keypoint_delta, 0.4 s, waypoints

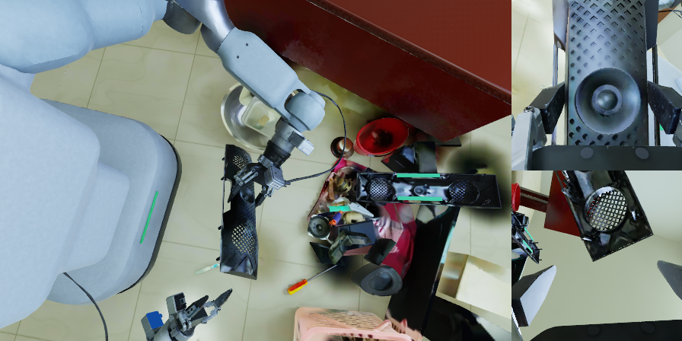R -85 652 -170, 69 -27 67, -44 -90 9, 101. L -43 688 41, -55 32 -77, -75 -60 28, 73. Camera 1002, 0 98 19, 100 0 0

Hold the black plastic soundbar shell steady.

R535478499483499523424549565 L500498499513511496489491505
